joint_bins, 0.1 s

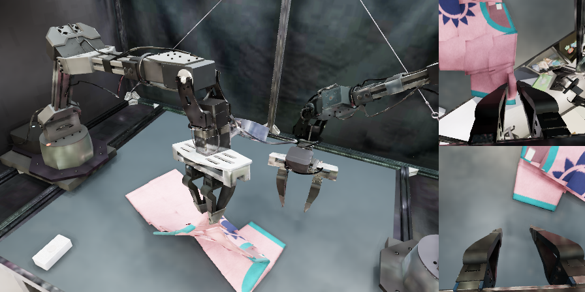R joints -27 9 29 22 69 -130, 64 -171 69, -46 -4 -89, -4 100 -3, 44. L joints -15 34 -42 -4 86 -78, -168 -68 213, -15 -20 -97, -41 -87 25, 11. Camera -472 -222 588, 74 34 -57, 43 -90 2

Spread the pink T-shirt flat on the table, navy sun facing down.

131 126 131 130 125 131 208 128 128 128 128 128 128 0
